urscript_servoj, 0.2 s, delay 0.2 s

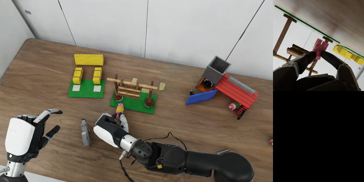R joints -54 -18 89 -5 -118 -7 23, 433 91 50, 98 3 -22, -13 87 -48, 8, tips -6 141 175, -4 169 169, -12 129 110, -34 125 105, -51 127 109. L joints 24 21 4 -42 55 4 2, 327 247 165, 64 -48 -60, 64 -11 76, 45, tips 55 123 171, 51 189 164, 41 132 105, 62 129 97, 78 128 96. Camera 169 -42 764, 46 10 -88, 22 -98 0
servoj([-0.9442, -0.3095, 1.5534, -0.0851, -2.0570, -0.1193, 0.4030]) # right
rq_move(235) # right
set_thumb([-0.006, 0.141, 0.175]) # right
set_index([-0.004, 0.169, 0.169]) # right
set_middle([-0.012, 0.129, 0.110]) # right
set_ring([-0.034, 0.125, 0.105]) # right
set_little([-0.051, 0.127, 0.109]) # right
servoj([0.4183, 0.3740, 0.0685, -0.7288, 0.9670, 0.0622, 0.0313]) # left
rq_move(142) # left
set_thumb([0.055, 0.123, 0.171]) # left
set_index([0.051, 0.189, 0.164]) # left
set_middle([0.041, 0.132, 0.105]) # left
set_ring([0.062, 0.129, 0.097]) # left
set_little([0.078, 0.128, 0.096]) # left

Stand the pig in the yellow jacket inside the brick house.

servoj([-0.9422, -0.5463, 1.6577, -0.1696, -2.2198, 0.0589, 0.2308]) # right
rq_move(255) # right
rq_move(131) # left
